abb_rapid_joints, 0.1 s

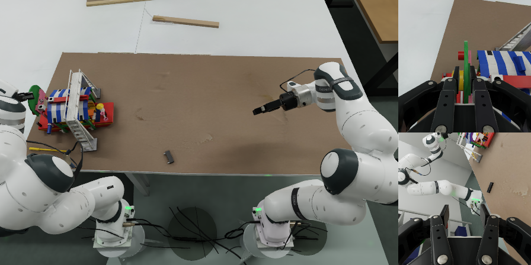R joints 17 -16 -36 -137 54 78 -62, 351 -259 276, -25 94 -24, 42 -12 -90, 52. L joints 20 -23 21 -141 -40 151 65, 438 734 253, 71 7 -70, 14 -99 4, 18. Camera -189 -7 1126, 46 -1 -89, 0 -100 2
T_ROB_R: MoveAbsJ [17.0,-15.7,-35.6,-137.3,53.9,78.1,-62.1], vmax, fine, tool0;
T_ROB_R: g_MoveTo 52.0;
T_ROB_L: MoveAbsJ [19.6,-23.0,21.0,-141.0,-39.6,150.7,64.6], vmax, fine, tool0;
T_ROB_L: g_MoveTo 17.8;

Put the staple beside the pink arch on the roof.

T_ROB_R: MoveAbsJ [18.4,-20.0,-29.4,-138.6,52.9,84.1,-54.0], vmax, fine, tool0;
T_ROB_R: g_MoveTo 51.8;
T_ROB_L: MoveAbsJ [21.7,-26.0,20.0,-141.7,-36.4,148.1,62.6], vmax, fine, tool0;
T_ROB_L: g_MoveTo 17.6;
